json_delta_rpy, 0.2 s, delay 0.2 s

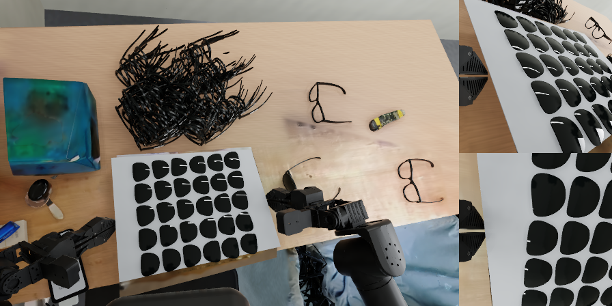R 308 -292 65, 29 30 -91, 94 12 33, 4. L 263 134 56, 47 -64 -60, -81 -5 -58, 3. Camera 161 2 900, 31 -21 -93, -8 -98 19

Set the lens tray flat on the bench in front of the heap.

{"right": {"position": {"x": 0.2, "y": -0.7, "z": -3.1}, "rotation": {"roll": 0.1, "pitch": 0.1, "yaw": -0.3}, "grip": 0.03}, "left": {"position": {"x": -0.4, "y": 1.5, "z": -3.7}, "rotation": {"roll": 0.0, "pitch": 0.3, "yaw": 0.1}}}
